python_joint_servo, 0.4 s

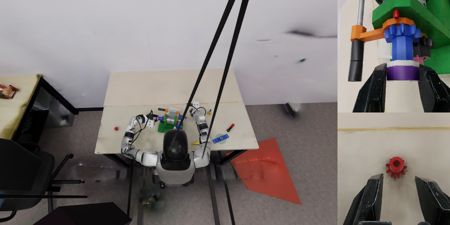R joints -53 -27 13 24 49 56 -21, 442 -157 53, 71 4 -70, 5 -100 0, 33. L joints -32 61 -13 8 -10 -28 -62, 323 129 143, 38 -78 -50, -69 13 -72, 28. Camera -179 24 1119, 49 2 -87, 1 -100 -1
right.servo_j([-0.932, -0.471, 0.227, 0.419, 0.858, 0.978, -0.373])
right.gripper.move(0.033)
left.servo_j([-0.566, 1.059, -0.228, 0.142, -0.170, -0.494, -1.074])
left.gripper.move(0.028)

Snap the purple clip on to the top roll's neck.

right.gripper.move(0.032)
left.servo_j([-0.591, 1.037, -0.246, 0.197, -0.154, -0.540, -1.081])
left.gripper.move(0.000)
